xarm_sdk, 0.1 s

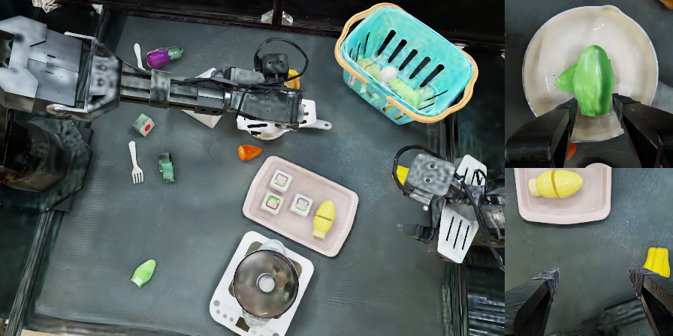R -29 -262 152, 11 34 -94, 95 -32 -1, 62. L 150 -10 34, 33 9 -94, 22 -97 -1, 31. Camera -139 -1 699, 26 2 -96, 12 -99 1
right.set_servo_cartesian([-28.6, -261.9, 152.1, -179.5, -20.6, 71.2])
right.set_gripper_position(841)
left.set_servo_cartesian([149.5, -10.2, 33.8, -179.3, -19.7, 12.7])
left.set_gripper_position(416)

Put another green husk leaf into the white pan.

right.set_servo_cartesian([-28.7, -262.1, 152.2, -179.6, -20.6, 71.3])
right.set_gripper_position(845)
left.set_servo_cartesian([149.0, -7.3, 30.8, -178.5, -20.0, 12.1])
left.set_gripper_position(375)
